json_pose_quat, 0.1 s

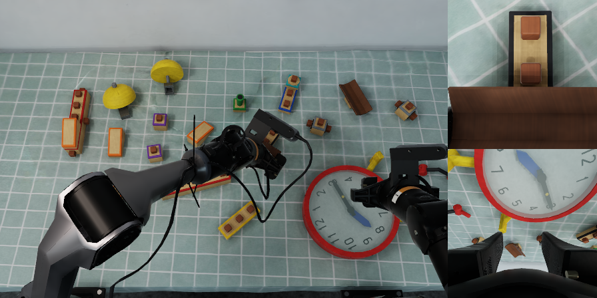R 233 -297 138, 52 -2 -85, -2 100 -4, 46. L 346 -76 37, 40 -28 -87, -58 -81 0, 92. Camera -7 -3 852, 40 0 -92, 1 -100 0
{"right": {"position": [0.233, -0.297, 0.138], "rotation": [0.270, -0.016, 0.963, -0.017], "gripper": 0.046}, "left": {"position": [0.346, -0.076, 0.037], "rotation": [0.077, 0.922, -0.296, 0.239], "gripper": 0.092}}

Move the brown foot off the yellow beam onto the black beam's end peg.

{"right": {"position": [0.236, -0.299, 0.146], "rotation": [0.286, -0.016, 0.958, -0.017], "gripper": 0.048}, "left": {"position": [0.346, -0.075, 0.035], "gripper": 0.051}}
